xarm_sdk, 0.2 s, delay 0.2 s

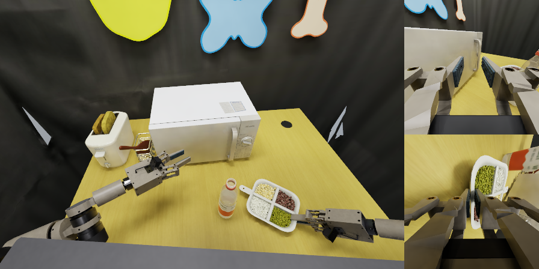R 305 -295 45, 32 62 -72, 33 64 70, 7. L 436 98 199, 64 -76 -11, -77 -64 0, 31. Base. Head 3 45. Camera 76 7 673, 70 5 -71, 6 -100 -2
right.set_servo_cartesian([305.2, -294.9, 45.3, 135.8, 0.0, 153.0])
right.set_gripper_position(83)
left.set_servo_cartesian([436.2, 97.9, 199.5, 179.1, -83.6, -49.2])
left.set_gripper_position(354)
base.move(0.0, 0.0, 0.0)
head.move(3.1, 44.8)

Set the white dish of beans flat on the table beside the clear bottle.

right.set_servo_cartesian([304.5, -294.8, 31.5, 135.8, 0.0, 153.0])
right.set_gripper_position(0)
left.set_servo_cartesian([436.2, 97.8, 199.6, 180.5, -83.7, -50.6])
left.set_gripper_position(361)
base.move(-0.1, 0.0, 0.0)
